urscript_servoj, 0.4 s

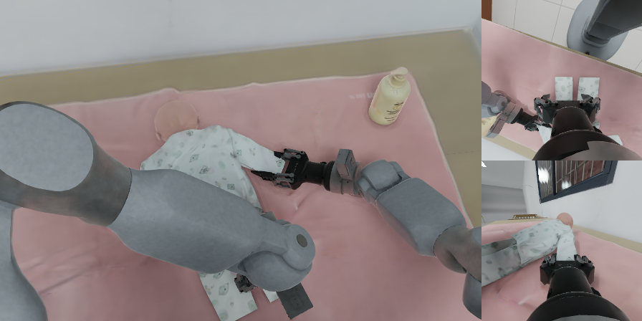R joints -18 60 -54 38 61 25 -45, 629 -105 9, 44 84 -31, 89 -46 0, 48. L joints -36 -91 98 -105 -20 32 41, 346 -94 87, 20 -9 -98, -34 93 -15, 102. Camera 90 -2 1002, 49 -5 -87, -11 -99 0
servoj([-0.3143, 1.0518, -0.9416, 0.6658, 1.0642, 0.4426, -0.7790]) # right
rq_move(136) # right
servoj([-0.6228, -1.5841, 1.7116, -1.8345, -0.3535, 0.5563, 0.7118]) # left
rq_move(0) # left

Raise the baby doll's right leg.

servoj([-0.3361, 0.9826, -0.8711, 0.7969, 0.9787, 0.4962, -0.7122]) # right
rq_move(245) # right
